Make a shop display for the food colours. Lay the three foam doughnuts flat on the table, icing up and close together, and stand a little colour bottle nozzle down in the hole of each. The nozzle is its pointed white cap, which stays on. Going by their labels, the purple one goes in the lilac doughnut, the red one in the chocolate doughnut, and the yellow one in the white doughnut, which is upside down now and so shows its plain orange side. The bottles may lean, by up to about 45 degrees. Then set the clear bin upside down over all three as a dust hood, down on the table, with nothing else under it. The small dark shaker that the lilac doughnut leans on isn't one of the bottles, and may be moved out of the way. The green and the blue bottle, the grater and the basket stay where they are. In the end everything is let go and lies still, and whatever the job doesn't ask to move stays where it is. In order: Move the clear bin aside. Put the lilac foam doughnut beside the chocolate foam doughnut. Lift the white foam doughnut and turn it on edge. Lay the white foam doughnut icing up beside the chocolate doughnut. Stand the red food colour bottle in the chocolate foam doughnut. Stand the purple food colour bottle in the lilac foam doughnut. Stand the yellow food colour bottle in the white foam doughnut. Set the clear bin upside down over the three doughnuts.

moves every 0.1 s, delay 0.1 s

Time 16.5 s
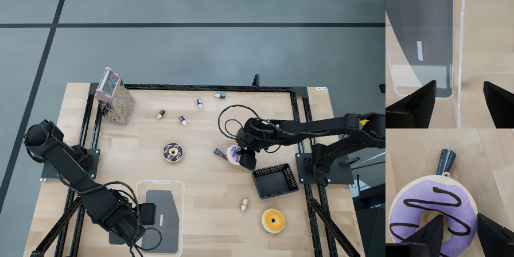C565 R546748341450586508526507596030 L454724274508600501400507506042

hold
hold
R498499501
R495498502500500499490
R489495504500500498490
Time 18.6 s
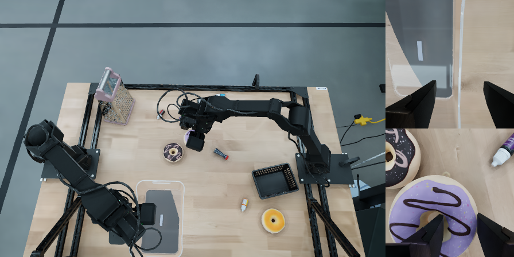C565 R503747358479598507528499596029 L454724274508600501400507506042

R489507505500500497490
R492505504500499498490
R496504502
R498501501
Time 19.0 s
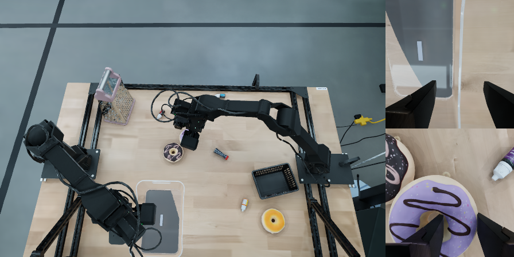C565 R500750359482598507527498596029 L454724274508600501400507506042

hold
hold
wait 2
R500505500
R500510500
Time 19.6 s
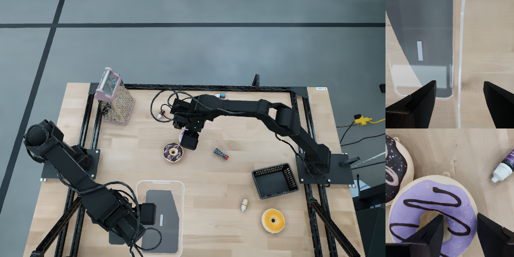C565 R500750360482598507527498596029 L454724274508600501400507506042

R500513500
R500512500
R500510500
R500507500
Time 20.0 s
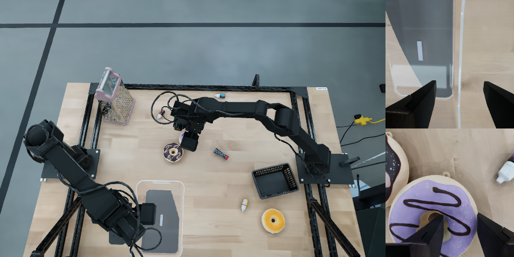C565 R499755360482598507527498596029 L454724274508600501400507506042

R500505500
R501503500500500499516
R501502500500500499516
R500501500500500500512
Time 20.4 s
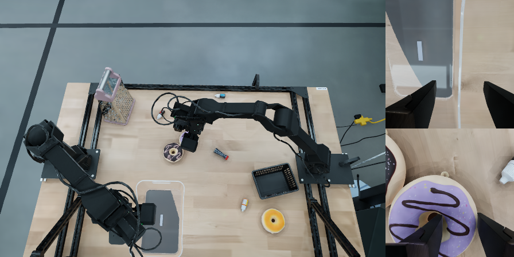C565 R500756360483598507527498596042 L454724274508600501400507506042

hold
R501498499
R502494499
R503489500
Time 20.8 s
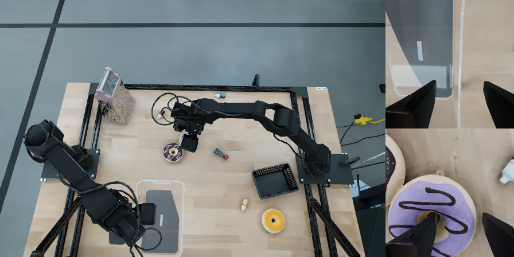C565 R500755359482598507527498596043 L454724274508600501400507506042

R503486500
R502486499
R502487499
R502488499
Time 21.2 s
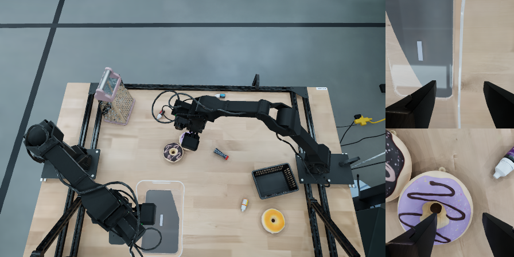C565 R501750359483598507527498596043 L454724274508600501400507506042

R501492500
R500497500
hold
hold
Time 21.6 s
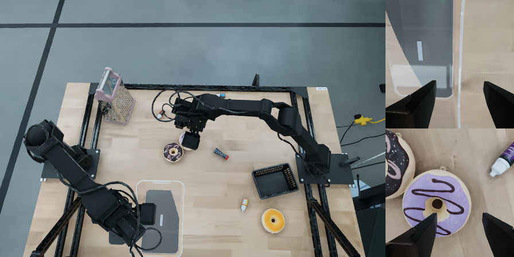C565 R501748359483598507527498596043 L454724274508600501400507506042

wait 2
R501500494500499499500
R504500477500495498500
R508498454500490496500
R516499432499485494500
R525499418499480493500
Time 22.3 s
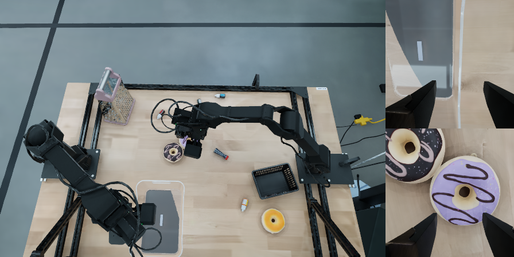C565 R504748343487599505514497599043 L454724274508600501400507506042

R538499410500477491500
R550498408501474490500
R562498412501473490500
R571499421502472490500
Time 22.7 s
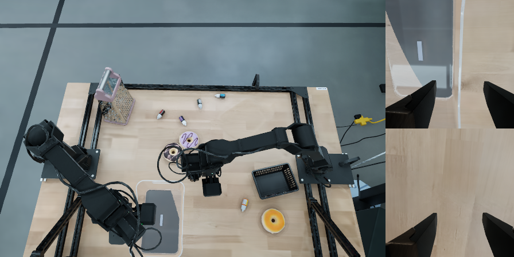C565 R522747305498600502480498598043 L454724274508600501400507506042

R577499434503473490500
R578499447504474491500
R575500462505476492500
R568500475505478494500
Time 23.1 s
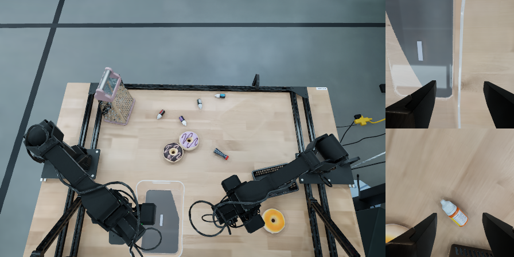C565 R552746282509599508446498584043 L454724274508600501400507506042

R557500484504482495500
R541500492503486496500
R524500497502492498500
R509500499501497499500
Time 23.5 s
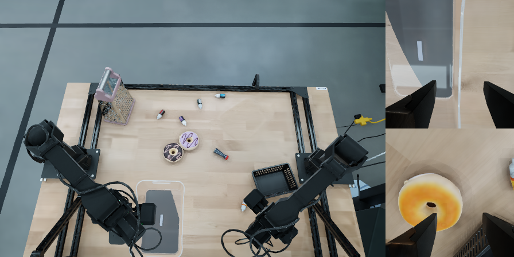C565 R570746277512598515430498571043 L454724274508600501400507506042

R502500500
hold
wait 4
R501504500
R502508500
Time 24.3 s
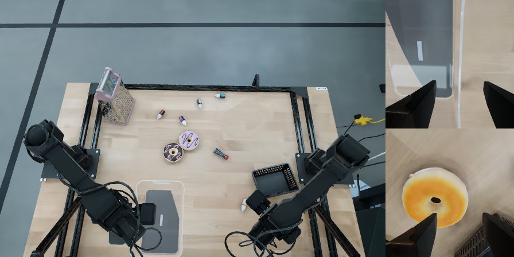C565 R570746277513598515429498571043 L454724274508600501400507506042

R502513501
R501515500
R502516500
R501510500
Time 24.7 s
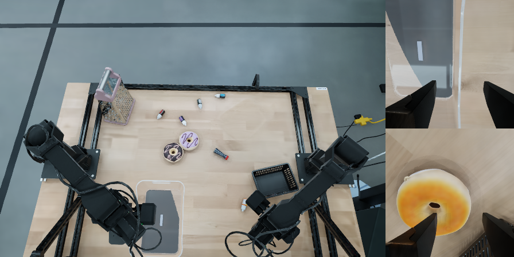C565 R571752277513598515429498571043 L454724274508600501400507506042

R501510501
R501512501
R502511502
R500507500
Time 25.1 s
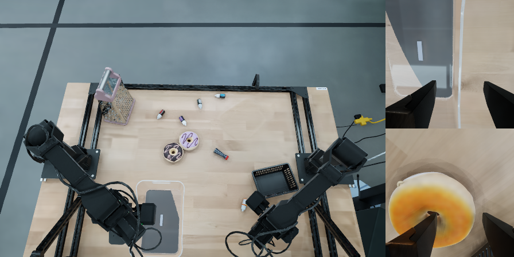C565 R572756278513598515429498571043 L454724274508600501400507506042

R500505500
R500503500499500500473
R500502500499500500473
R500501500500500500481
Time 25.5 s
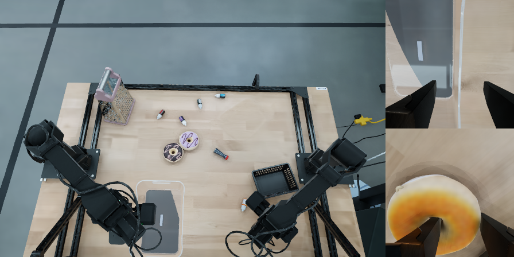C565 R572757278513598515430499571034 L454724274508600501400507506042

R500500500500500500483
R500497500500500500484
R500494500500500500485
R500489500
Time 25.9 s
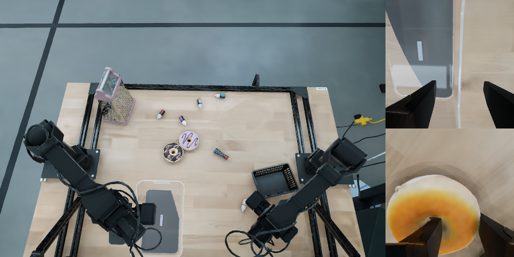C565 R572756278513598514430499571032 L454724274508600501400507506042

R499485500
R499484500
R500484500
R500490500
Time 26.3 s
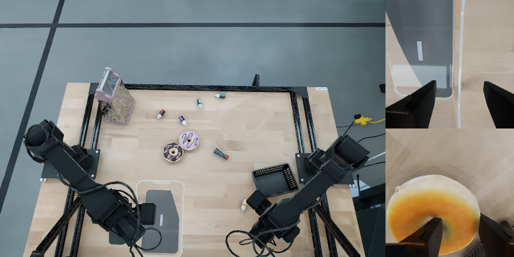C565 R572750278513598515430499571031 L454724274508600501400507506042

R500490499
R500488499
R498488499
R500494500
